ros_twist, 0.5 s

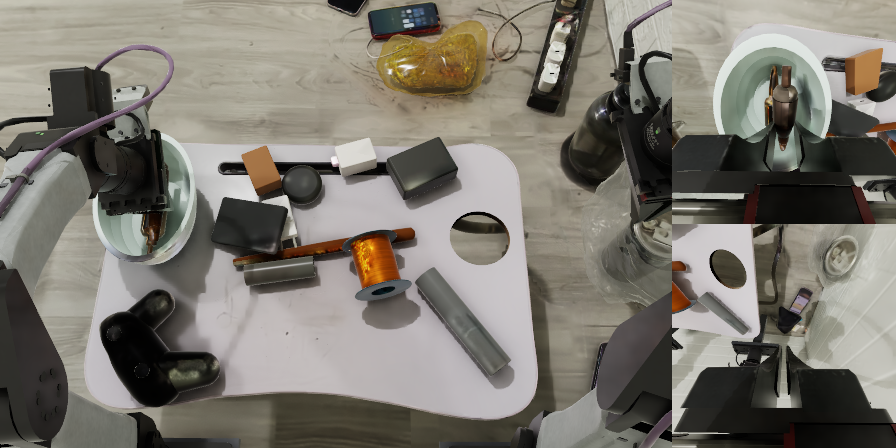R 270 -332 193, 7 1 -100, 12 -99 0, 6. L 339 249 64, 38 -6 -92, 7 -99 9, 27. Camera -8 -36 833, 38 5 -92, 1 -100 -5

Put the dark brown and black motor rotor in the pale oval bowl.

right_twist: {linear: {x: 0.000, y: 0.000, z: 0.000}, angular: {x: 0.00, y: 0.00, z: 0.00}}
right_gripper: {position: 0.006}
left_twist: {linear: {x: 0.001, y: 0.001, z: 0.000}, angular: {x: 0.00, y: -0.01, z: 0.00}}
left_gripper: {position: 0.040}
